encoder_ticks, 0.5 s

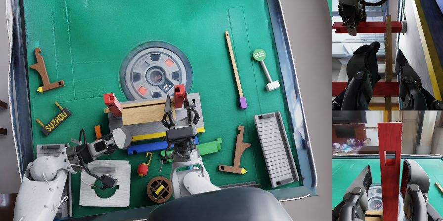R joints -93 -89 52 -88 -89 37 -30, 418 -24 196, 96 2 26, 2 -100 0, 42. L joints 80 -57 -63 -70 143 32 64, 337 130 94, 26 -97 1, 0 -1 -100, 20. Camera 216 33 1147, 17 -2 -98, -13 -99 0
984,1031,2641,1043,1032,2465,1710,42,2963,1403,1334,1250,3675,2417,2782,20

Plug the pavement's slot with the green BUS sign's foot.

935,1048,2625,992,1013,2487,1711,43,2963,1403,1334,1250,3675,2417,2782,18
